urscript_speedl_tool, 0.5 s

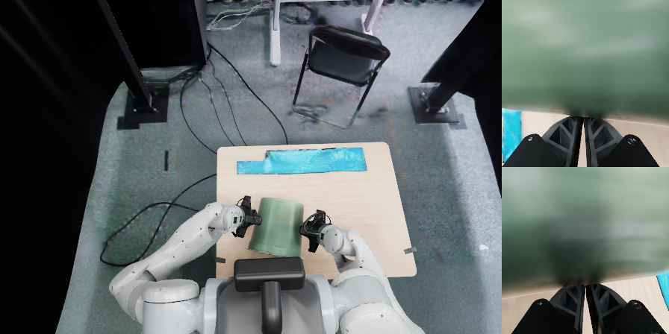R 200 1173 250, -33 87 37, 21 -32 92, 0. L 12 1178 291, 44 87 21, -18 31 -93, 0. Camera 1316, 0 92 39, 100 0 0

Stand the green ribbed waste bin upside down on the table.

speedl(in_tool([-0.053, 0.077, -0.064, -0.78, -0.03, -0.32]), a=5) # right
rq_move(255) # right
speedl(in_tool([0.084, -0.090, 0.005, 0.75, 0.03, 0.42]), a=5) # left
rq_move(255) # left
